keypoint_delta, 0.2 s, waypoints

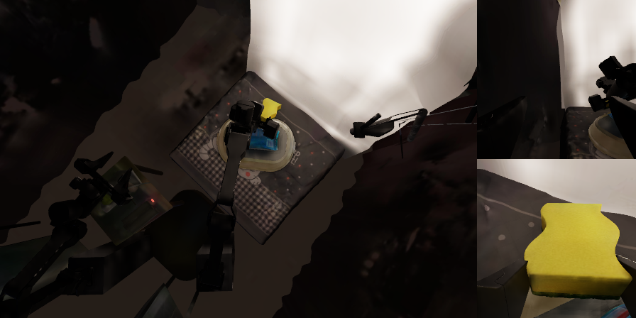R 84 1033 291, 46 71 53, 86 -20 -47, 59. L -356 821 87, 65 -9 76, 76 4 -64, 70. Camera 1119, 0 99 12, 100 0 0

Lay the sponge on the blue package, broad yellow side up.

R496490494505494502496496506 L500500500500500500500500500
